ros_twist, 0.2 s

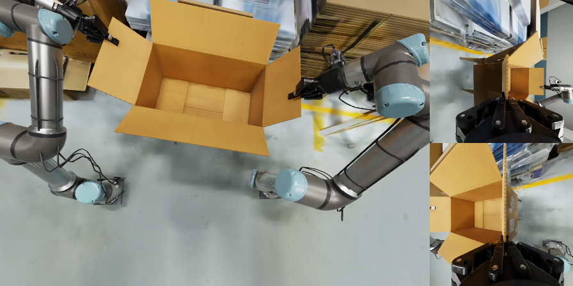R 331 -368 785, 8 49 -87, -14 -86 -50, 4. L 560 305 745, -13 -79 -59, -9 -59 80, 4. Camera 3 -4 1330, 25 -12 -96, -3 -99 11

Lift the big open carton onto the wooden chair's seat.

right_twist: {linear: {x: 0.011, y: -0.003, z: -0.009}, angular: {x: 0.00, y: 0.00, z: 0.00}}
right_gripper: {position: 0.000}
left_twist: {linear: {x: 0.014, y: -0.003, z: -0.011}, angular: {x: 0.00, y: 0.00, z: 0.00}}
left_gripper: {position: 0.000}
